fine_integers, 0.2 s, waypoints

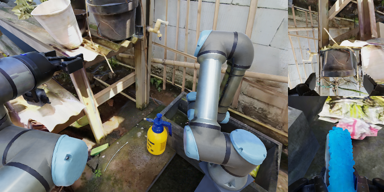R 316 -544 73, -30 -28 -91, -70 71 1, 48. L 408 149 758, 78 -60 -19, 62 79 5, 88. Camera -86 138 961, 68 -35 -65, -46 -89 0
31620,-54415,7266,10387,-25371,2148,4752,40776,14901,75821,6144,16729,-4422,8760

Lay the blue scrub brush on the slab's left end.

31689,-54425,7604,10294,-25430,2201,824,40767,14916,75808,6173,16745,-4435,8760
